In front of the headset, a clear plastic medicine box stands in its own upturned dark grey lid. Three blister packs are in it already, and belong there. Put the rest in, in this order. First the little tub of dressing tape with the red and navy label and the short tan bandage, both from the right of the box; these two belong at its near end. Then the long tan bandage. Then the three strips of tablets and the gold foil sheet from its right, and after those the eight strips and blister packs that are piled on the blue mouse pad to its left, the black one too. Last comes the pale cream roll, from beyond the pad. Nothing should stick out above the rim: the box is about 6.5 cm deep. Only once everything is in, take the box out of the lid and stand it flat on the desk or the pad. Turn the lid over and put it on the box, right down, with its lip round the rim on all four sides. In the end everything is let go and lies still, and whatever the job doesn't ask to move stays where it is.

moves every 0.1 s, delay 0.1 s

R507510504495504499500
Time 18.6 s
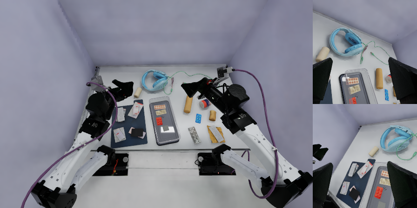C560 R537628353441499581568553550096 L459637357518500598576437486096

R514519507489509498500
R521529510484513497500
R526533514481517496500
R530533515480519496500
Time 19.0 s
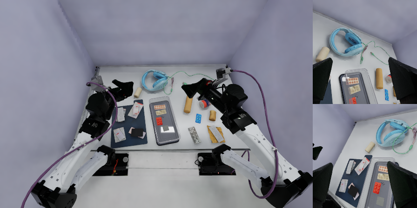C560 R539634353445508583572555542096 L459637357518500598576437486096

R531531515480519496500
R531530515480519496500
R531530515480520496500
R531529514480520495500
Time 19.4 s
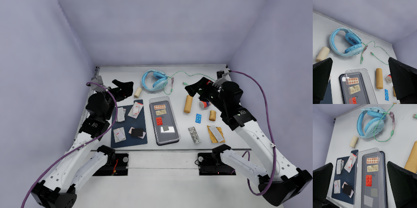C560 R546645358460528587580558518096 L459637357518500598576437486096

R531529513481520495500
R532529512481520495495
R533530511481520495495
R533526511482520496495
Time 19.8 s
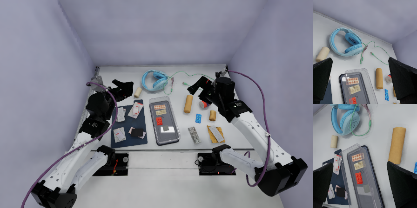C560 R554657362477550584584553492093 L459637357518500598576437486096

R532526512482520495500
R532528511481520495500
R531528511481519495500
R532528510481519495500
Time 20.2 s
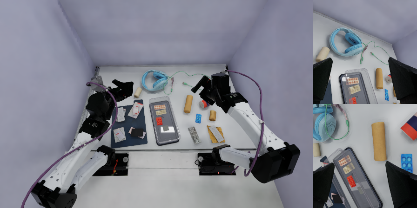C560 R561667366493567574583545468090 L459637357518500598576437486096

R532528509482520494500
R532527509482520494500
R532528508481520493500
R533528508481520493500
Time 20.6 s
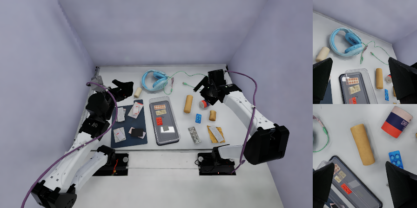C560 R569677370507580559578533447090 L459637357518500598576437486096

R533528507481519493500
R526518502486515494500
R524515501487514494495
R522512500489513494495
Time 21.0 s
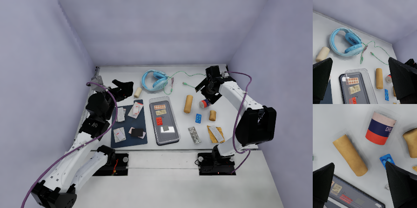C560 R575686373518589542570519431089 L459637357518500598576437486096

R522512502489512494500
R521512500490510495500
R519510497491509495500
R517506497492508495500
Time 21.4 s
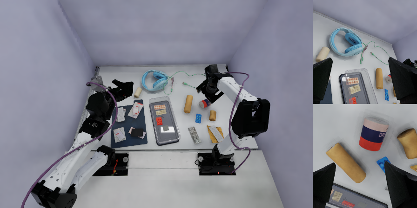C560 R579691375523592532564510424085 L459637357518500598576437486096

R516504499493508495500
R515505499493507495500
R516505498493507495500
R516505496493507495500
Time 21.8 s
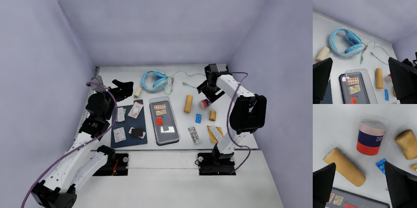C560 R581694376525593526561506421085 L459637357518500598576437486096

R515505497493507495500
R514503496495506495500
R512501496496504495500
R511498495497503495500
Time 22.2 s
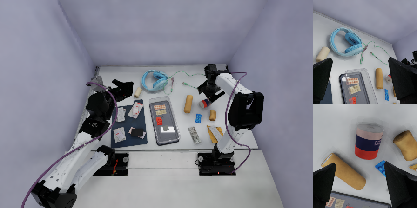C560 R582696376527594521558502418085 L459637357518500598576437486096

R510497495497503495500
R510497495497503496500
R510497496498503496500
R508498496498502496500
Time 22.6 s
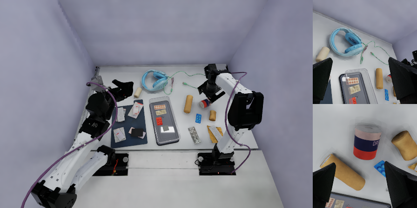C560 R583695376529594520557500418085 L459637357518500598576437486096

R506500496498502497500
R503500498
hold
hold
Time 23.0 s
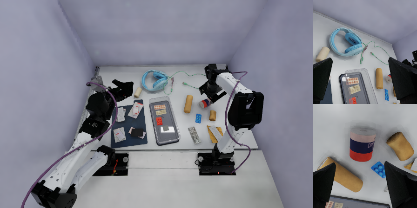C560 R585695375532593518555497417085 L459637357518500598576437486096

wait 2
R500507500498502506500
R502515500495505511500
R502522500492508516493
R500527498491510520493
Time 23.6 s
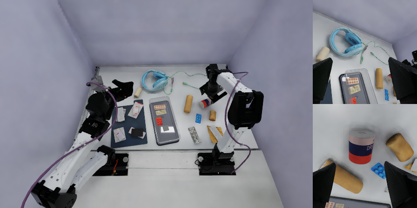C560 R587697375530594514552496415084 L459637357518500598576437486096

R494527497492507519494
R490525497495505516500
R488522498498502512500
R488522500500500509500
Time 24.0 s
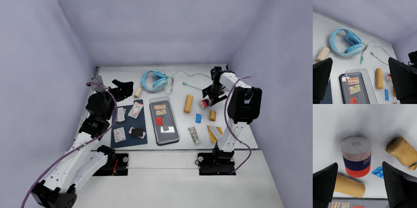C560 R590705375519598504545495411078 L459637357518500598576437486096

R490524500501500507500
R491527499500500505500
R492521499500500505500
R493514500501500504500
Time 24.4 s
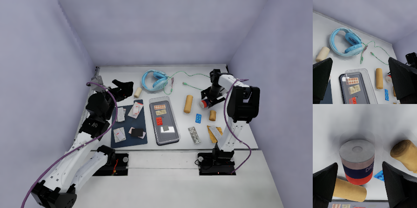C560 R589711375516599503544496411078 L459637357518500598576437486096

R493508500501499504495
R493505499501499504495
R493505498500499504489
R493504497500499504492
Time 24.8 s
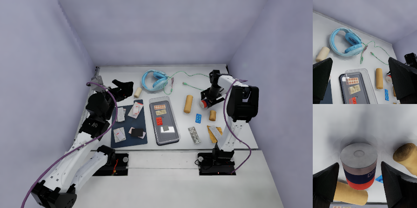C560 R588712375516599504544497410072 L459637357518500598576437486096

R494502497500499504482
R495500498500499503487
R497498499500500502480
R497497500500500502488
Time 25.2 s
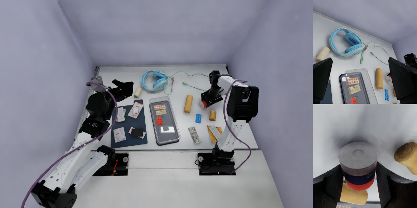C560 R587713375514599504544497410054 L459637357518500598576437486096

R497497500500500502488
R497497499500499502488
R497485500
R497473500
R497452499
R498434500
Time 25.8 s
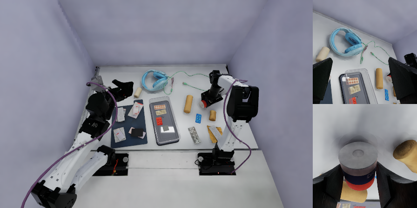C560 R587711375513599502544496411054 L459637357518500598576437486096

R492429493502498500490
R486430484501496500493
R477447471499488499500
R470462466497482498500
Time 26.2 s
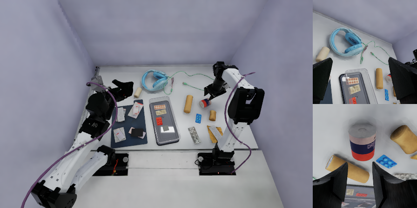C560 R586694376513599506545500411042 L459637357518500598576437486096

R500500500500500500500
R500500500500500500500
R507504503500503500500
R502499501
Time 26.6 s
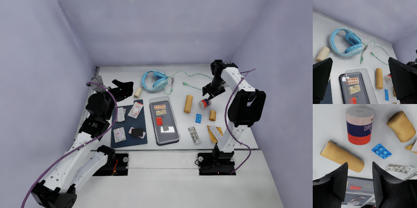C560 R583690373512599505550499413042 L459637357518500598576437486096

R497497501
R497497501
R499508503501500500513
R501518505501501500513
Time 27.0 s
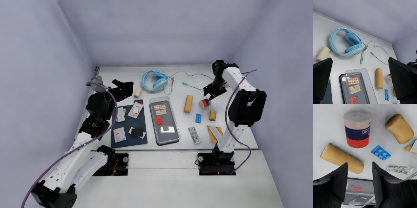C560 R584691373512599505549499413043 L459637357518500598576437486096

R503531507501502500525
R505540509500503500516
R505543510500503500519
R505541511501503500509
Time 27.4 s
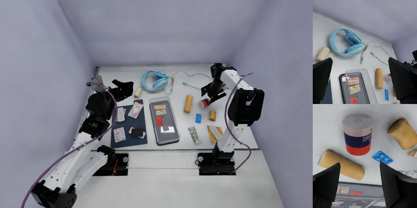C560 R584698373512599504548498412070 L459637357518500598576437486096

R505536509502503500506
R504531508502502500500
R503528507
R502526506
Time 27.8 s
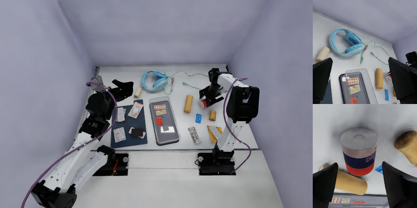C560 R584709375512599504547497412077 L459637357518500598576437486096

R502520504
R502513503
R502507502501501500495
R502504501501501500495
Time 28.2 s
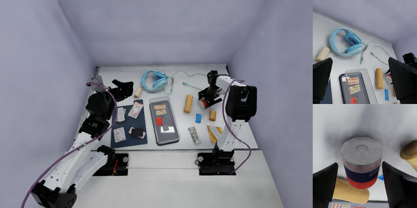C560 R585714376512599504547498412077 L459637357518500598576437486096

R502503500500501500489
R502502499500501500492
R502500500500501500483
R501499499500500500488
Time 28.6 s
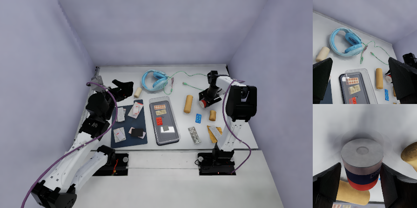C560 R585714376512599505546499411064 L459637357518500598576437486096

R501499499500500500480
R500498499500500500488
R501498499500500500488
R501497499500500500488
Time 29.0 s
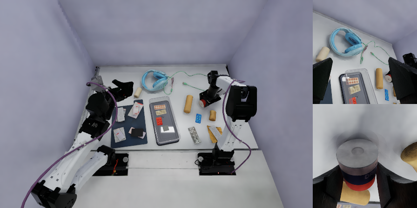C560 R585714376512599505546499411054 L459637357518500598576437486096

R501486499500500500488
R501474499
R500452499
R500432500
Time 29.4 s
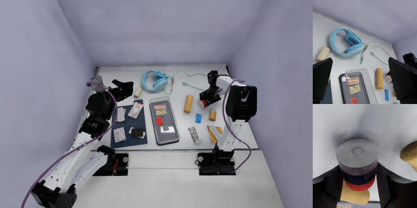C560 R585713375512599504546498411054 L459637357518500598576437486096

R494425495502498500490
R488427485501497499490
R478444472499489499490
R471459465497482498490
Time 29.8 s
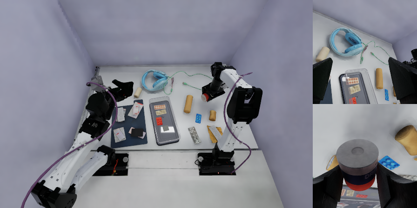C560 R584696377512599507546500411054 L459637357518500598576437486096

R464474462497477497490
R463483460497475496490
R473488465498480496490
R475489468499480496490
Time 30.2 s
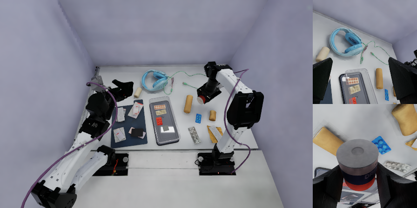C560 R573690367511599506562498422054 L459637357518500598576437486096

R476490469500479496490
R479490474501481496490
R475490473501479496490
R474490474502479496490
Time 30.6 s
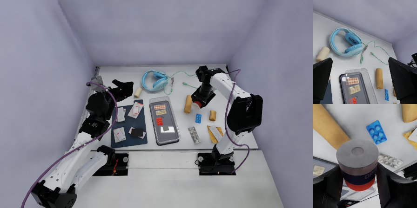C560 R564690359512599506575495434054 L459637357518500598576437486096

R479491476502482496490
R476491474502480496490
R475490474502480496490
R479491477502482496490
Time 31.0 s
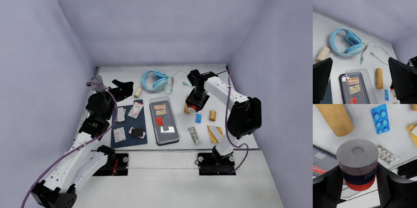C560 R556690351513599507585493448054 L459637357518500598576437486096

R476491474502480496490
R476492472502480496490
R482492475502482496490
R478492473501481497490
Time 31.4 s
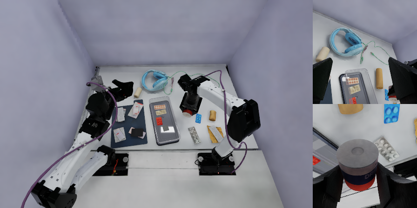C560 R546690344513599509593491465054 L459637357518500598576437486096

R478492473501480496490
R481492476501482496490
R478492472501480496490
R478492472501480496490
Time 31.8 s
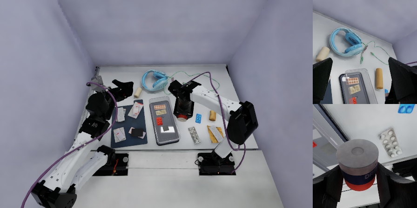C560 R537690336512599512598490482054 L459637357518500598576437486096

R482493476501483496490
R480493476501482496490
R482493480501484496490
R482493483501484496490
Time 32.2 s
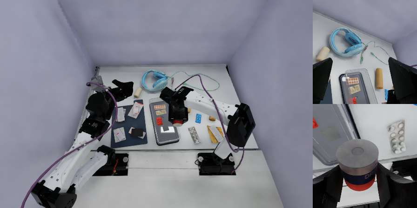C560 R530690329511599513599490497054 L459637357518500598576437486096

R485493486501486496490
R489494489501488496490
R492493491501490496490
R493494492501491497490
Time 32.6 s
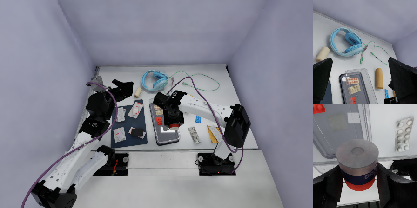C560 R524690323510598514599488511054 L459637357518500598576437486096

R493493493501491497490
R495494494501492497490
R494493495502492497490
R494494494502492497490
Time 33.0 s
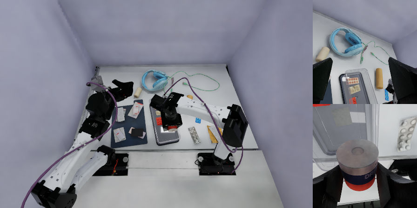C560 R522690321510598514598488516054 L459637357518500598576437486096

R495493495502492497490
R498493497502494497490
R500493499502495498490
R502493501502496498490
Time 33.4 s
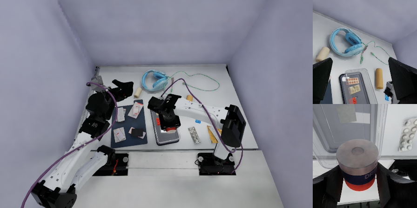C560 R520690319510598515597487520054 L459637357518500598576437486096

R502493501502496498490
R502494501502496498490
R502494500502497498490
R502494500501497498490
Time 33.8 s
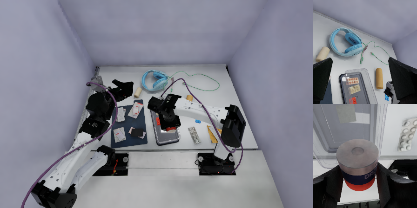C560 R520690319510598515597487521054 L459637357518500598576437486096

R501495500
R501497500
hold
hold
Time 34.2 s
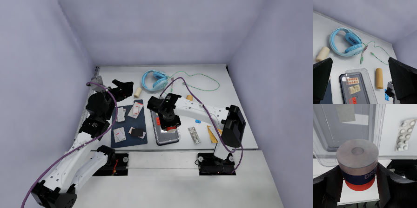C560 R520688319511598516596485523054 L459637357518500598576437486096

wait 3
R501510497
R502518495
R504528492
R505533491
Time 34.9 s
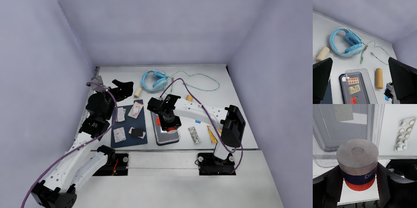C560 R521690318513598515596483524054 L459637357518500598576437486096

R501533494501501503490
R498532497502502504490
R495522500502502505490
R494520501502502506490
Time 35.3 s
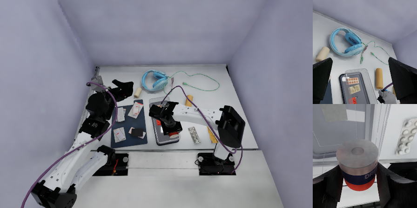C560 R524700315516598514595480526054 L459637357518500598576437486096

R494520501502502505490
R495525501502502505490
R494526501501502505490
R491529500500503505490
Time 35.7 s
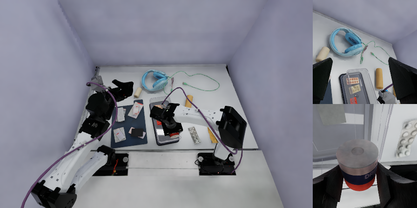C560 R525703315516597516595480526054 L459637357518500598576437486096

R492520500500503504490
R493515499500502505490
R496514498500502504490
R499515496499502503490
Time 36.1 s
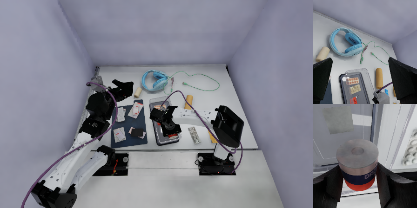C560 R524708316514598517595482525054 L459637357518500598576437486096

R498514497499502503490
R498511497499502502490
R498509497499502502490
R498507497499502502490
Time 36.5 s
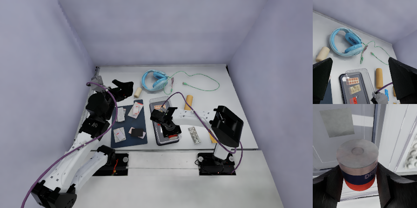C560 R524711316513598517595482525054 L459637357518500598576437486096

R499506497499502502490
R499505496499502502490
R500505496498502502490
R500504496498502501490
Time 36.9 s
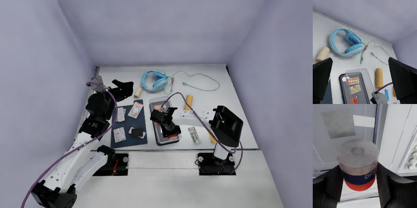C560 R524711316513598517595483525054 L459637357518500598576437486096

R498502497
R498501499
hold
hold
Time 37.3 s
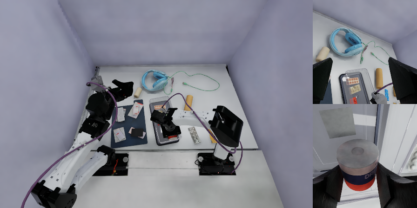C560 R524712315512598516596484524054 L459637357518500598576437486096

hold
hold
hold
R500500500500500500514
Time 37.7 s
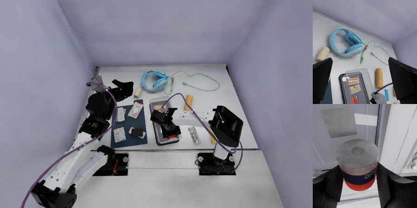C560 R523712315512598516596485524054 L459637357518500598576437486096

R499499500500500500509
R499496500500500500507
R499494500
R499480500
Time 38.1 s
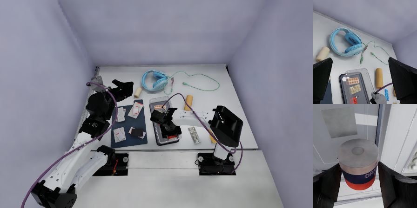C560 R523712315512598515596485524062 L459637357518500598576437486096

R499466500
R496449500
R496437500
R505436502502501502500
